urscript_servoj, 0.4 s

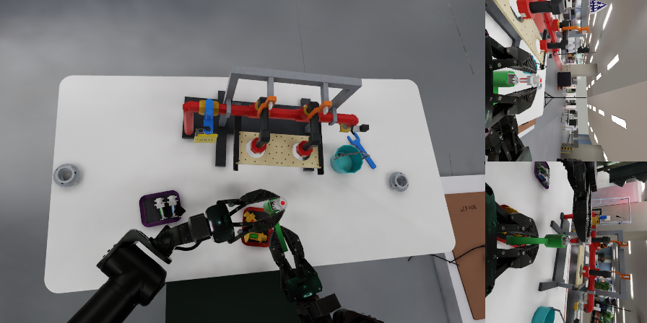R joints 9 -38 63 -119 -15 -4 -53, 311 -27 95, 94 22 -25, 23 -97 0, 14. L joints -15 51 -52 -101 40 -21 -34, 369 -5 187, 23 -97 0, -97 -23 -1, 29. Camera 306 191 850, 24 -17 -95, -7 -98 16
servoj([0.1616, -0.6599, 1.1069, -2.0693, -0.2568, -0.0691, -0.9288]) # right
rq_move(217) # right
servoj([-0.2703, 0.8826, -0.8995, -1.7559, 0.7050, -0.3735, -0.5849]) # left
rq_move(176) # left

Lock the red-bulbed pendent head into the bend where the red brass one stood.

rq_move(255) # right
servoj([-0.2743, 0.8626, -0.8995, -1.7207, 0.7029, -0.3871, -0.5994]) # left
rq_move(232) # left
